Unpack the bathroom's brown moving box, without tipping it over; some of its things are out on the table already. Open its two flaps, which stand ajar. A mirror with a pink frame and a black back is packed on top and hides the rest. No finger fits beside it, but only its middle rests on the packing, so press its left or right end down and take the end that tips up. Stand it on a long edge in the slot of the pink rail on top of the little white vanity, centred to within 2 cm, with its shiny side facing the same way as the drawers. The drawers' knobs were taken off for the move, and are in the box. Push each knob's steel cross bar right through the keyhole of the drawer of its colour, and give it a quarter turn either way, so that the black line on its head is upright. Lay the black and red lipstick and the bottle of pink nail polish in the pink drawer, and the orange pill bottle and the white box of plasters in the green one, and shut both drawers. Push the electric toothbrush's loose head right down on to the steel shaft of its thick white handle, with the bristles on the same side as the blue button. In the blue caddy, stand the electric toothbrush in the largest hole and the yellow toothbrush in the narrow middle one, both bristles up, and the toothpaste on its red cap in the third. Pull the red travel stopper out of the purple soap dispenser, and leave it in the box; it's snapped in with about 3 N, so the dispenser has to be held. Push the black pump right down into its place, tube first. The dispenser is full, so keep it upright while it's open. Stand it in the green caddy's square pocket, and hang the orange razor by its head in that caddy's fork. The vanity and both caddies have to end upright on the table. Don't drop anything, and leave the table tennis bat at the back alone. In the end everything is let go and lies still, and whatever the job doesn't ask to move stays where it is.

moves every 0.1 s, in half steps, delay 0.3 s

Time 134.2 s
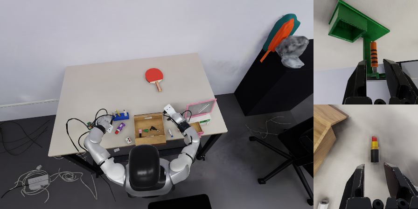C558 R530757388490585552578474557028e549710328 L401748366438577513476497403023e427691319

R492486508
R494484510
R496488507
R497492505
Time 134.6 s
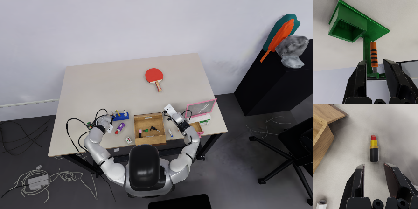C558 R530757388490585552578474557028e549710328 L401748366438577513476497403023e427691319

R499496502
hold
hold
hold
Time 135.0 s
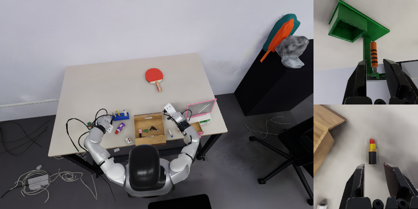C558 R530755389489584553578474557028e549709328 L401748366438577513476497403023e427691319

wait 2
R497514511
R495526520500498500500
R502532522
R507528519501498496500
R506522517
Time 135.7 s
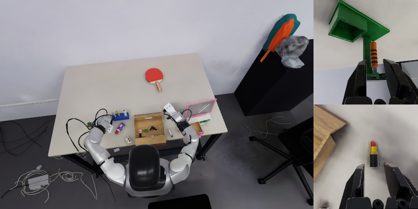C558 R528757391487584553578475557028e547710329 L401748366438577513476497403023e427691319

R505518513
R505518511500498498500
R504516509
R504516509
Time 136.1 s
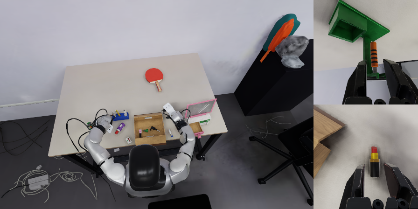C558 R528761394487583554578475558028e543711330 L401748366438577513476497403023e427691319

R504514509
R505512505501498496493
R507508502500500494493
R506504499501500496494
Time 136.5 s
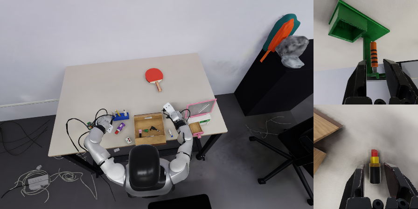C558 R527763396486583553578476558028e541712331 L401748366438577513476497403023e427691319

R510506498
R506504499
R505506497
R505506497
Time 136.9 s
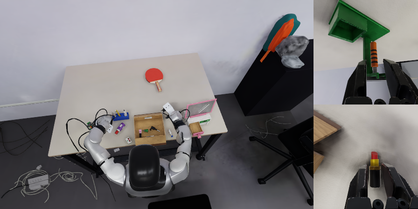C558 R528764396486583554578475558019e539712331 L401748366438577513476497403023e427691319

R503504497
R502502500500498498481
R502500500498500499481
R502500500498500499485
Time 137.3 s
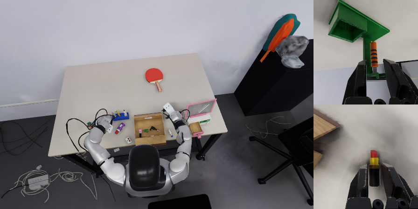C558 R528764396487583554577475558019e540712331 L401748366438577513476497403023e427691319

R502502500500500498486
R500500500500500500486
hold
hold
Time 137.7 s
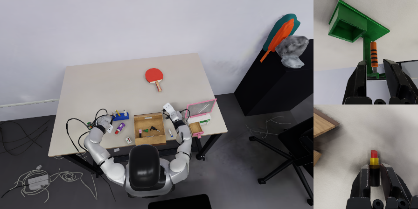C558 R528764396487584553577474558016e540711331 L401748366438577513476497403023e427691319

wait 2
R497460488498494499490
R496420478497490497490
R485418456492476492490
R470440440485466489490
R473458428482462486490
R477462425482462486490
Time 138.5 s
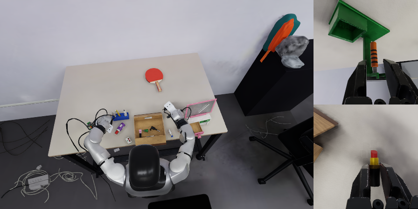C558 R530754393488585552573472563016e545707330 L401748366438577513476497403023e427691319

R482462424482462486490
R484462423481464484490
R490478447487476489490
R510480450492486492490
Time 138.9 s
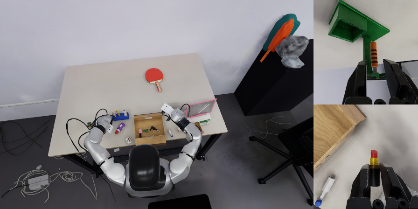C558 R526746381486591539554474580016e551699329 L401748366438577513476497403023e427691319

R527474445494490493490
R534464442496490493490
R544476454501502496490
R560484468508514498490
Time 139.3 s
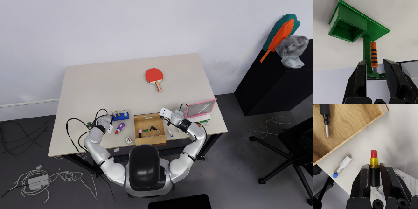C558 R527742373488594532543476587016e555694326 L401748366438577513476497403023e427691319

R561486482513520503490
R562486492516524506490
R566490500518528508490
R545490505516520506490
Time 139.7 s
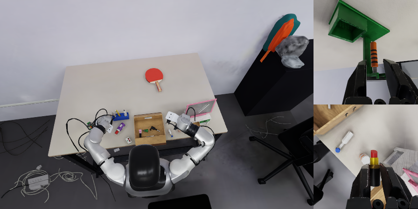C558 R540738364494594535547472584016e563691318 L401748366438577513476497403023e427691319

R546488509518522508490
R556490510520526507490
R550492508516522506490
R543488514518520508490
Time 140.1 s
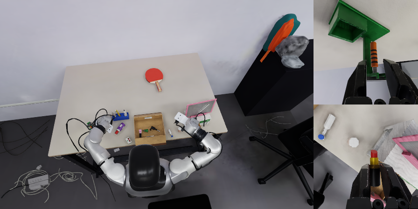C558 R550738363498591542559466574016e568691310 L401748366438577513476497403023e427691319

R542488512518520508490
R548490508516524506490
R532488510514516505490
R523498511512512505490
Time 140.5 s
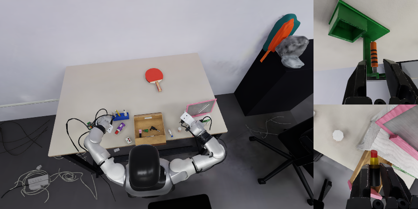C558 R559738363503587549568463563016e571691305 L401748366438577513476497403023e427691319

R520506507509510504490
R518508508507508504490
R514504507507508504490
R516504506507508502490
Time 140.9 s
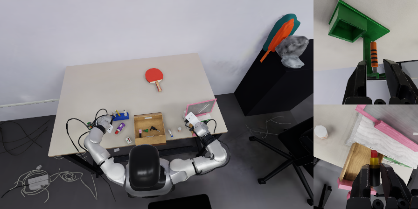C558 R565739364506585553574461554016e572691302 L401748366438577513476497403023e427691319

R516506504507508502490
R517506504506508500490
R515504502504508501490
R511500503502506501490
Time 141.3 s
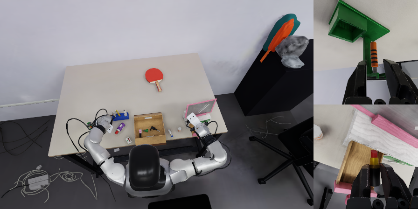C558 R567741364507583555576460551016e572692301 L401748366438577513476497403023e427691319

R509498502
R506498500
hold
R504498501
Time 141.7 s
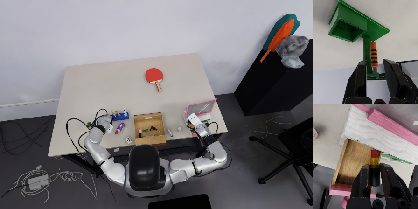C558 R568742364509583556578459548016e572692300 L401748366438577513476497403023e427691319

R504498501
R504496501
R500496502
R500496502
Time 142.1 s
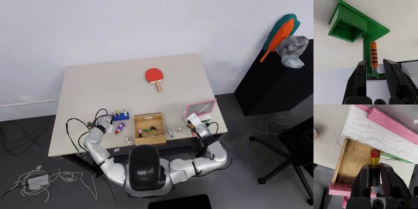C558 R569742364508583556578460548016e572692300 L401748366438577513476497403023e427691319

R500496502
hold
hold
hold
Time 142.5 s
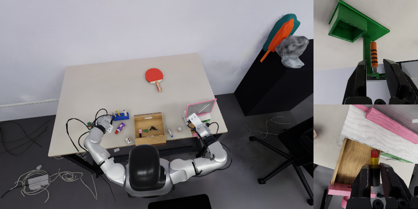C558 R569742364508582556578460548016e572692300 L401748366438577513476497403023e427691319

hold
R502512500
R500522500
R500526502
R496520501
R498518500
R496518499
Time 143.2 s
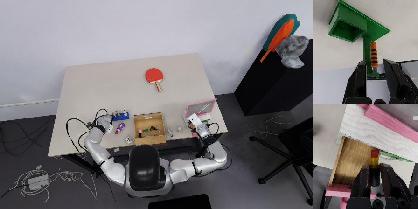C558 R569744365509582557578459547016e572692300 L401748366438577513476497403023e427691319

R496522499
R496522499
R498522499
R498516499
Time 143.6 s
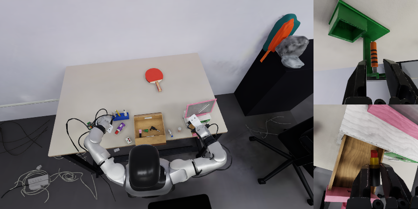C558 R569746365509582557578459547016e572693300 L401748366438577513476497403023e427691319

R496510501
R496508499
R498506499
R498506499
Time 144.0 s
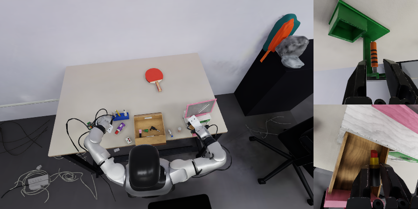C558 R569748365509582557579460547016e572694301 L401748366438577513476497403023e427691319

R498506499
R498504499
hold
hold
hold
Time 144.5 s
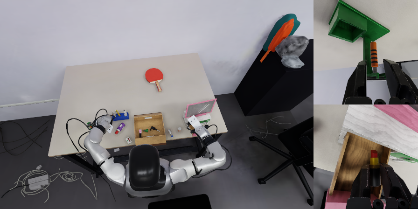C558 R569749364508582556579460547016e572694301 L401748366438577513476497403023e427691319

R498502500502500500514
R500500500502500500508
hold
hold
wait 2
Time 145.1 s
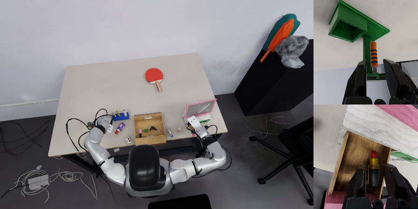C558 R569749365509582557579459547024e572694301 L401748366438577513476497403023e427691319

R497474486
R491450473
R467436469500490500500
R445438473500478502500
R429466489500466502500
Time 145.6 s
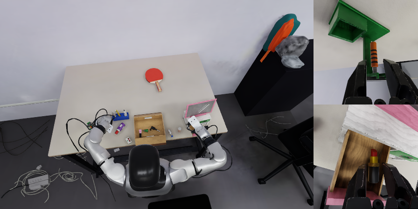C558 R569747363509582557578459547023e573693300 L401748366438577513476497403023e427691319

R425490505500460502500
R423504516500458502500
R425502521504456501500
R425502521506456500500
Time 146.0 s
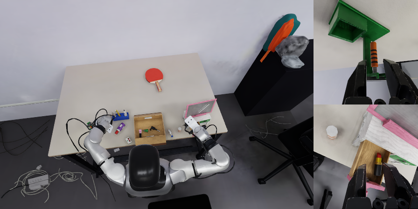C558 R560738359500582557572460557023e573689296 L401748366438577513476497403023e427691319

R424502519506456499500
R423506516505456497500
R424506511505456495500
R425506507506458490500
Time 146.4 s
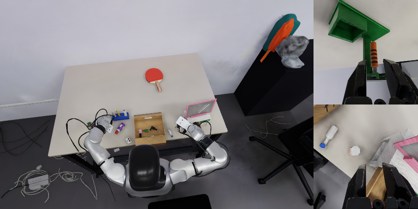C558 R546739363483581556555461574023e572692301 L401748366438577513476497403023e427691319

R427504504507458488500
R428504500510460483500
R431504497511462481500
R430504491511464479500
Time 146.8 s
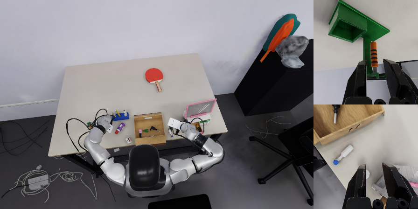C558 R529740365469580551530457585023e569696309 L401748366438577513476497403023e427691319

R433504488512464476500
R434504486514466474500
R439504487514468474500
R445506487514468474500
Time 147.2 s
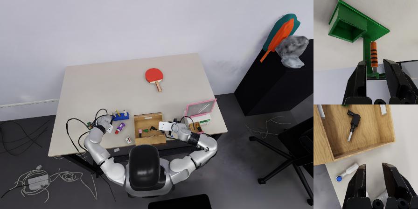C558 R517740364465580549507451587023e565698316 L401748366438577513476497403023e427691319

R451508488511468472500
R454508489511468472500
R456510491510466473500
R461510492510466473500
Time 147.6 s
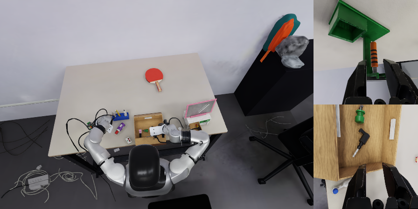C558 R504741361467582547478445580023e556697325 L401748366438577513476497403023e427691319

R463512493508466473500
R466512494508466473500
R466512496508466473500
R466512496508466473500
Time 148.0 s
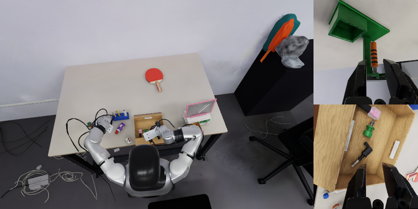C558 R496742358470584544455446572023e549694330 L401748366438577513476497403023e427691319

R468512498506466474500
R470512497506466474500
R471512499506466474500
R473512499505464472500
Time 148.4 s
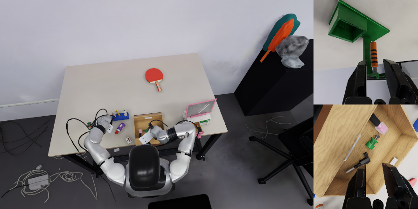C558 R489745356474588540431455556023e540690333 L401748366438577513476497403023e427691319

R473512501505464472500
R475512500505466472500
R476512502506466474500
R478510504506466474500e463500501
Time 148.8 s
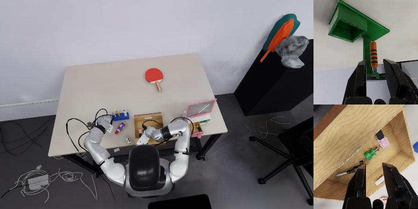C558 R484748354480591536414466538023e532687334 L401748366438577513476497403023e427691319

R478510504506466474500
R485504506506476482500
R487504505504480483500
R487504505504480483500
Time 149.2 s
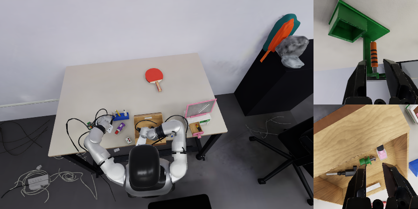C558 R479750353487593533404480518023e525687335 L401748366438577513476497403023e427691319

R485504504506478482500
R489504507506478484500
R487504507506480484500
R487504505504480483500
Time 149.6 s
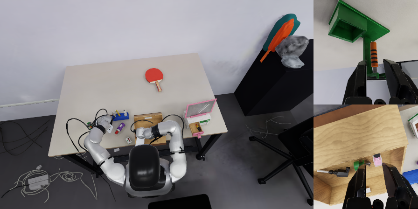C558 R477752352492594532401490506023e520687334 L401748366438577513476497403023e427691319

R489502507505484486500
R496498509504492493500
R501496510505496497500
R500494508
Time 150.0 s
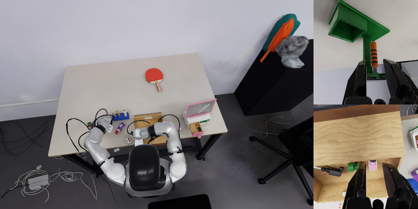C558 R474754351496595531400498493023e517687334 L401748366438577513476497403023e427691319

R500494508
R500494508
R500498506
R499498504
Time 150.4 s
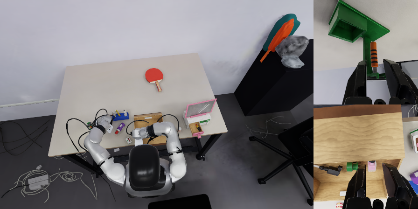C558 R474754352496595532400499492023e516687333 L401748366438577513476497403023e427691319

hold
hold
hold
hold
